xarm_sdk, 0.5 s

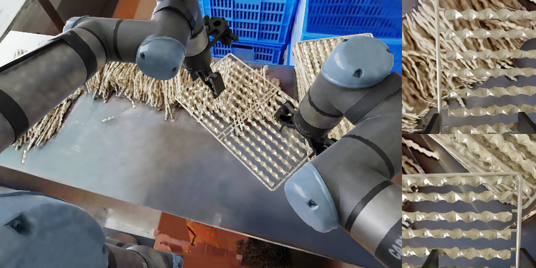R 367 -105 164, 6 5 -100, -59 -80 -8, 88. L 492 149 168, 2 -9 -100, -59 -81 6, 88. Camera 73 0 757, 41 20 -89, 22 -97 -11
right.set_servo_cartesian([367.0, -105.4, 164.4, -175.5, -0.9, -36.5])
right.set_gripper_position(850)
left.set_servo_cartesian([492.2, 149.4, 167.6, 176.4, -4.3, -35.9])
left.set_gripper_position(850)

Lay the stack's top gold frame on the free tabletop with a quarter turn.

right.set_servo_cartesian([362.9, -78.1, 167.0, -174.9, -0.7, -32.1])
right.set_gripper_position(844)
left.set_servo_cartesian([466.1, 177.2, 168.9, 175.9, -4.5, -31.8])
